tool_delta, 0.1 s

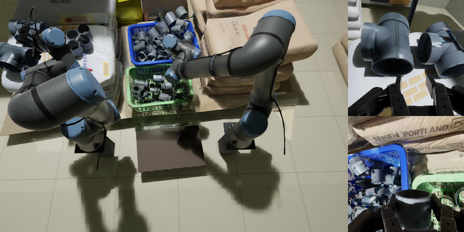R 66 992 791, 25 87 42, 13 40 -91, 57. L -683 783 670, -73 60 34, 24 -25 94, 42. Camera 1256, 1 93 36, 100 -1 0

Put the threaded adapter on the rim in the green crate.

R467558517490492515460 L500500500500500500499
